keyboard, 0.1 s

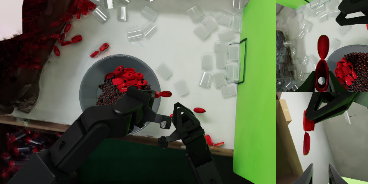R 118 1042 12, -39 -64 67, 31 -77 -56, 20. L 35 1003 47, 49 78 39, -19 53 -82, 18. Camera 1298, 0 100 6, 100 0 0

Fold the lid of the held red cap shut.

R> x1 L> x6
